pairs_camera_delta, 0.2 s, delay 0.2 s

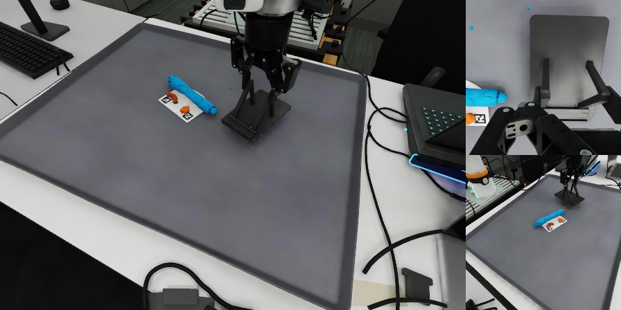R 56 -134 479, -1 58 82, 75 54 -37, 69. Camera 414, 2 -56 -83

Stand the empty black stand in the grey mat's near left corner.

position x=+61 y=-34 z=+6 rotation rx=+1.1 ry=-3.3 rz=-3.4 grip=-40
